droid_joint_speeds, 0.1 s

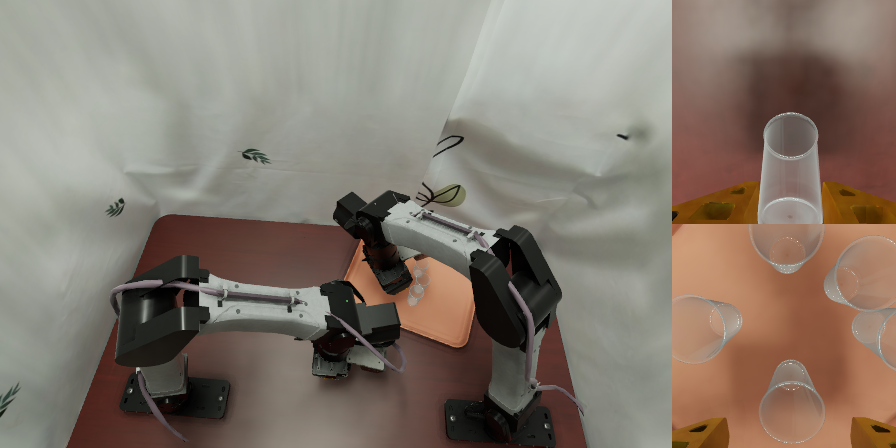R joints 45 112 84 -67 15 106, 271 -96 78, 12 -23 -97, -87 -50 2, 53. L joints -75 102 68 -58 -1 15, 82 15 62, 1 4 -100, -100 0 -1, 25. Camera -138 4 871, 55 3 -83, 8 -100 2

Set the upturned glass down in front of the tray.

[0.00, 0.05, -0.15, 0.19, 0.00, 0.00, 0.45, -0.01, 0.06, -0.09, 0.14, 0.00, -0.01, 0.75]
